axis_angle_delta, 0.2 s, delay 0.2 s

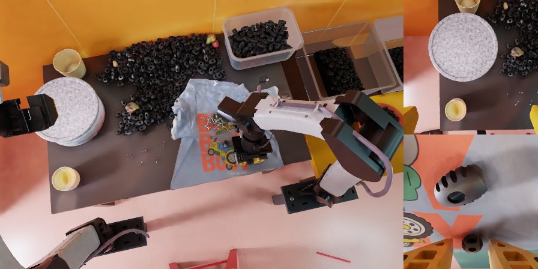R 134 -133 14, -37 2 -93, -7 -100 1, 29. L 276 350 319, 48 -1 -88, -1 -100 0, 94. Camera 19 37 834, 26 -6 -96, -20 -98 0

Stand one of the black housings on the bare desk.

right position: 0.2 0.1 0.1; rotation: -0.06 -0.98 0.21 0.5; gripper: 1.0
left position: 0.0 0.0 0.0
